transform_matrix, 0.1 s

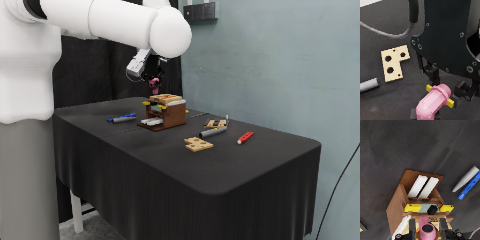R 392 -76 208, 18 45 -88, -50 81 31, 30. L 430 -47 195, -18 -68 -71, -95 30 -5, 20. Camera -209 -975 360, 61 75 -26, 77 -63 -1
right matrix: -0.848 -0.500 0.175 0.392 -0.383 0.807 0.449 -0.076 -0.366 0.314 -0.876 0.208; gripper: 0.030
left matrix: -0.247 -0.953 -0.176 0.430 -0.669 0.299 -0.680 -0.047 0.700 -0.050 -0.712 0.195; gripper: 0.020

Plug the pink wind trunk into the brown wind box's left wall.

right matrix: -0.849 -0.499 0.175 0.392 -0.381 0.807 0.451 -0.076 -0.366 0.315 -0.875 0.208
left matrix: -0.246 -0.953 -0.177 0.430 -0.669 0.299 -0.680 -0.048 0.701 -0.049 -0.712 0.195; gripper: 0.000
